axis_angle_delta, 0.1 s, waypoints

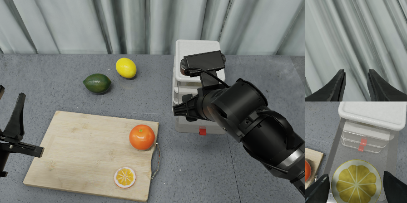R 355 -98 206, 63 3 -77, 19 -97 12, 57. L 246 231 348, 89 -22 39, -6 -92 -38, 23. Camera 2 4 653, 62 2 -78, 3 -100 0

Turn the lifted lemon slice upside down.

right position: -5.0 0.8 1.4; rotation: -0.34 -0.28 0.90 32.6; gripper: 5.3
left position: 1.8 -7.2 -3.1; rotation: 0.44 0.15 -0.89 16.7; gripper: 2.4
